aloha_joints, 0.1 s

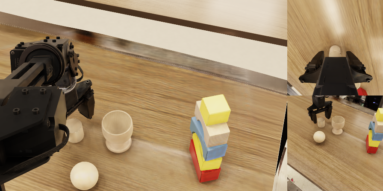R joints 20 19 15 2 55 -52, 320 114 40, 0 0 -100, 93 -36 0, 49. Camera -3 -113 589, 59 19 -79, 31 -95 0
[0.340, 0.327, 0.259, 0.040, 0.958, -0.899, 0.98]

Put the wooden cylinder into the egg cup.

[0.344, 0.352, 0.252, 0.038, 0.957, -0.901, 0.99]
